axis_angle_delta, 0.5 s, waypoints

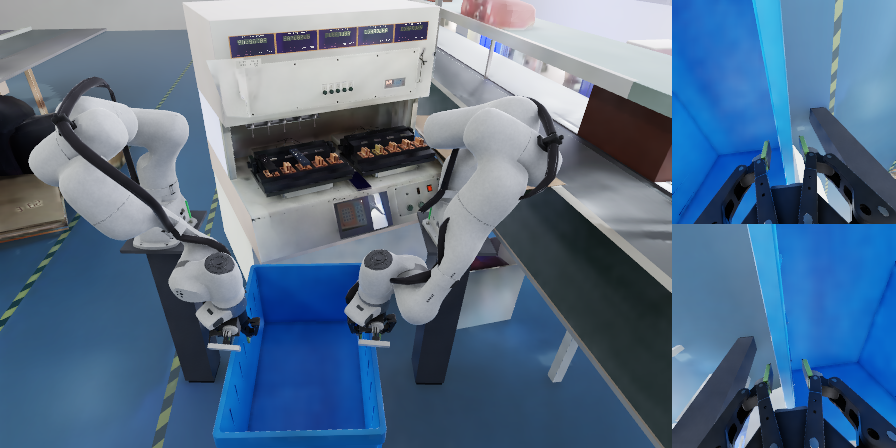R -319 -194 -175, 17 1 -98, -4 100 0, 52. L -333 194 -176, 18 1 -98, -5 100 1, 50. Camera -1183 -102 800, 83 1 -55, 1 -100 0

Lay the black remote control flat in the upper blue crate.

right position: 0.0 0.0 1.0; rotation: -0.40 0.07 0.92 0.1; gripper: 5.7
left position: -0.1 0.0 1.0; rotation: -0.78 -0.28 -0.56 0.3; gripper: 5.7
